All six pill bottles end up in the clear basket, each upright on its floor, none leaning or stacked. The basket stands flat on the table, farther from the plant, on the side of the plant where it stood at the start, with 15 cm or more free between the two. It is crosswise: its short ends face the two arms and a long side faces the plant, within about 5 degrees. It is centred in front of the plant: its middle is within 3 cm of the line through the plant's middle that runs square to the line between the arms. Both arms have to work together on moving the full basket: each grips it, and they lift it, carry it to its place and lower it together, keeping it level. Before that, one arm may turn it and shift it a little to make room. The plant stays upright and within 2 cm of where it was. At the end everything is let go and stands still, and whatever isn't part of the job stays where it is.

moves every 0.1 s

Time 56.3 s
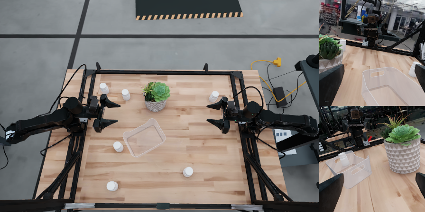C566 R556724340401510513515524596080 L452718337600501497497480402080

L499504495501501505482
L498507490502502510482
L498508489503502512489
L498509489503502513500
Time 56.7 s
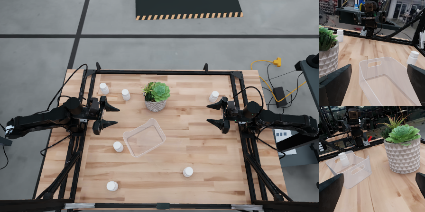C566 R556724340401510513515524596080 L451720333599514494497482402063

L498509488503502514500
L498508491503502511500
L498508491503502512500
L498510489503503515500
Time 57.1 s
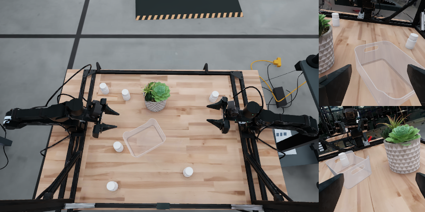C566 R556724340401510513515524596080 L451723330595529492496485401063

L498506491503502511500
L498507492503502511500
L498508489503503514500
L498506492502502511500
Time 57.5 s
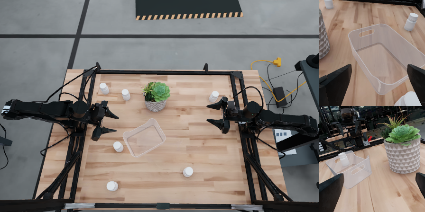C566 R556724340401510513515524596080 L450726326588546490495489401063

L497507493503502511500
L497508491504502514500
L498505492503502511500
L498506492502502511500
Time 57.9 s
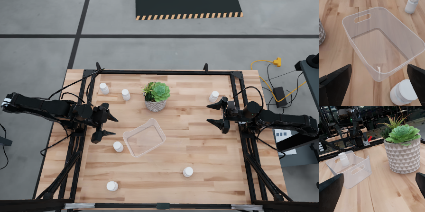C566 R556724340401510513515524596080 L448728322579561490494492401063

L498509490503502514500
L498507492503502511500
L497506493503502511500
L497508492503502513500
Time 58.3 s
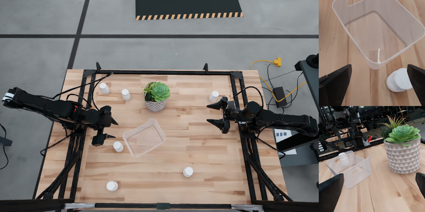C566 R556724340401510513515524596080 L447732319566575490491494401063

L498506492503502511500
L498506493503501510500
L497506493503502511500
L497506492502502511500
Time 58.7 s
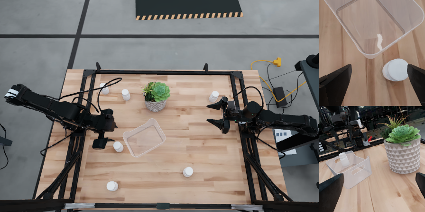C566 R556724340401510513515524596080 L447734316555583492490497401063

L498505495502501508500
L499504494501501506500
L498504495501502507500
L498505495502502507500
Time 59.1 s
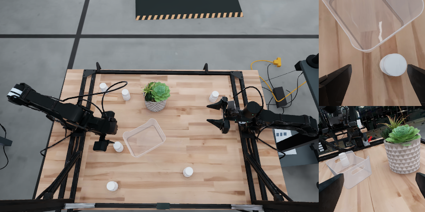C566 R556724340401510513515524596080 L446735314546589493489498401063

L498504494502501507500
L498503495501501506500
L499503497501501505500
L499503497501501504500
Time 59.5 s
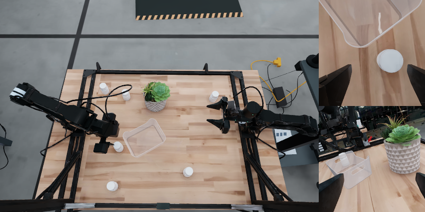C566 R556724340401510513515524596080 L445737312537593493487498401063

L498503496501501504500
L498503496501501504500
L499503496501501505500
L499503496501501505500
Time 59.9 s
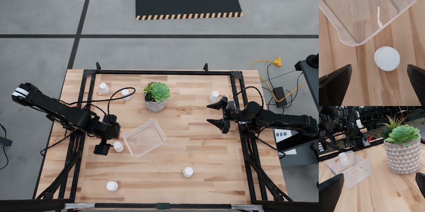C566 R556724340401510513515524596080 L445738311532594494486499401063

L499503496501500504500
L498503496502500504500
L498503496501501504500
L499503497501501504500
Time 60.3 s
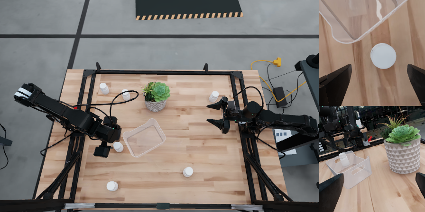C566 R556724340401510513515524596080 L444739309527596495485499401063

L500502498
hold
hold
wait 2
L501505499
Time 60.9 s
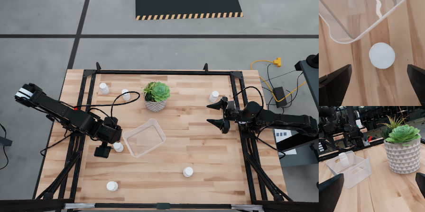C566 R556724340401510513515524596080 L444739308525597495484499401063

L503509497
L503511497
L503510497500500499500
L502510497
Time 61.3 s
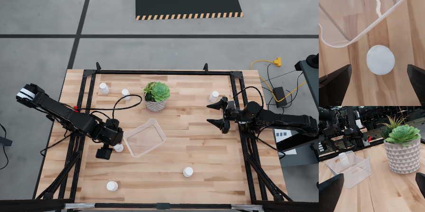C566 R556724340401510513515524596080 L445743307525597495484499401063

L503508497
L502507498
L501505499
L501504499
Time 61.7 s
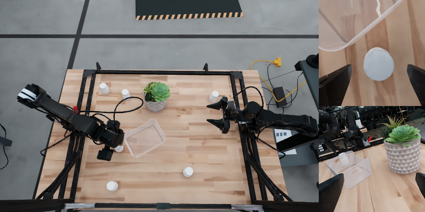C566 R556724340401510513515524596080 L446746306525597495484499401063

L501505500
L501506500
L501505500
L501505500
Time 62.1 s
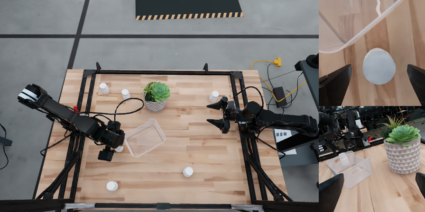C566 R556724340401510513515524596080 L446748306525597495484499401063

L500505500
L500505500
L501505500
L501505500
